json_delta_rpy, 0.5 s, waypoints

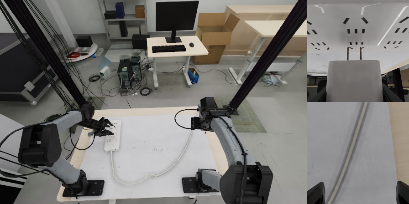R 265 -332 151, 33 -7 -94, -15 -99 2, 74. L 294 199 85, 4 -70 -71, 100 6 -1, 47. Camera -104 -65 803, 66 0 -75, -2 -100 -1

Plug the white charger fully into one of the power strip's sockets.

{"right": {"position": {"x": 0.0, "y": -0.2, "z": 0.2}, "rotation": {"roll": 0.0, "pitch": 0.1, "yaw": 0.0}, "grip": 0.76}, "left": {"position": {"x": -0.7, "y": 0.9, "z": -10.2}, "rotation": {"roll": 1.0, "pitch": 0.0, "yaw": -0.5}, "grip": 0.02}}
